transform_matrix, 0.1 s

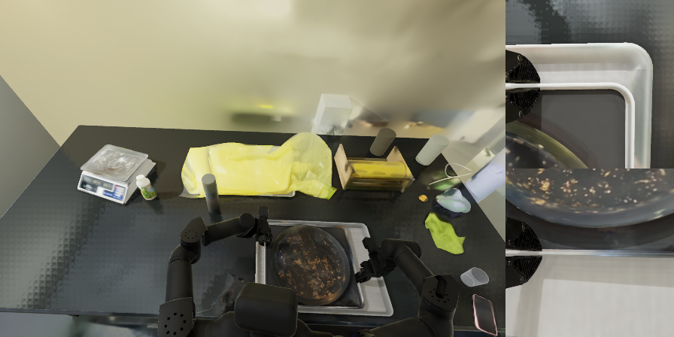R 336 -483 25, -9 10 -99, 6 -99 -11, 5. L 474 -7 25, 10 -10 -99, 6 -99 11, 5. Camera -42 39 1235, 65 4 -76, 9 -100 2
right matrix: 0.994 0.060 -0.087 0.336 0.068 -0.993 0.100 -0.483 -0.080 -0.105 -0.991 0.025; gripper: 0.005
left matrix: 0.993 0.061 0.097 0.474 0.071 -0.993 -0.099 -0.007 0.090 0.105 -0.990 0.025; gripper: 0.005

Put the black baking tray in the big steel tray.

right matrix: 0.994 0.058 -0.093 0.333 0.067 -0.993 0.098 -0.484 -0.086 -0.104 -0.991 0.021; gripper: 0.000
left matrix: 0.994 0.061 0.094 0.472 0.070 -0.992 -0.102 -0.007 0.087 0.108 -0.990 0.021; gripper: 0.000
